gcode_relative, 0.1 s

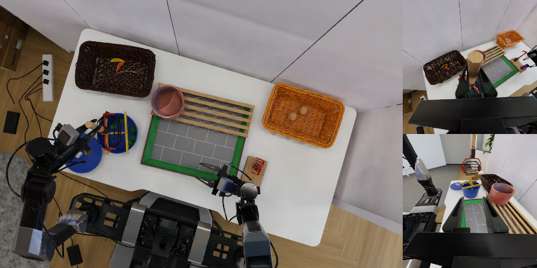R 312 -59 241, 13 99 -6, 99 -13 4, 43. L 370 287 386, 81 -42 -41, -45 -89 4, 19. Camera 395 -37 1415, 3 1 -100, 27 -96 0

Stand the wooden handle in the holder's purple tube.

T1 G91 G1 X-1.1 Y6.4 Z-3.3 A-0.6 B-7.7 C1.3 S43.3
T2 G91 G1 X4.0 Y-13.8 Z-9.9 A-3.3 B4.4 C-1.5 S0.4
